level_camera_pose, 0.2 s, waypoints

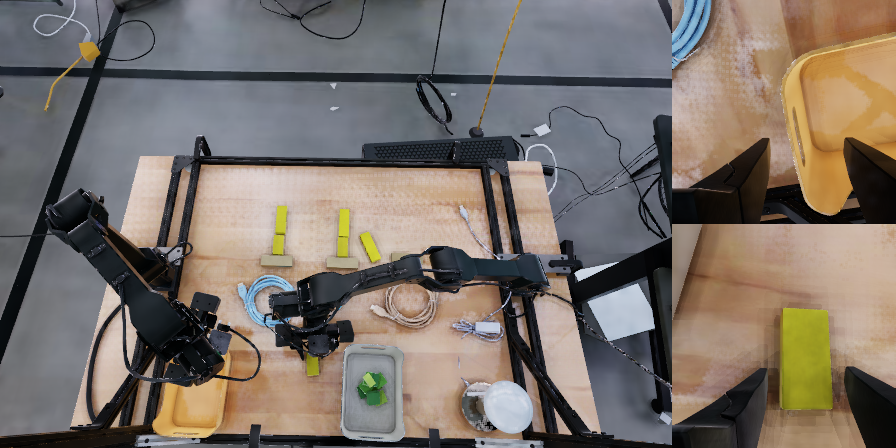R -49 1023 115, -8 82 -57, -98 -17 -11, 40. L -284 918 129, -1 100 1, -21 1 -98, 37. Camera 1043, 1 91 41, 100 -1 0
R488756279492582443402483489040 L429729282499600501479501402037

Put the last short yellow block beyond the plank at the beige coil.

R488757278492582443402483489038
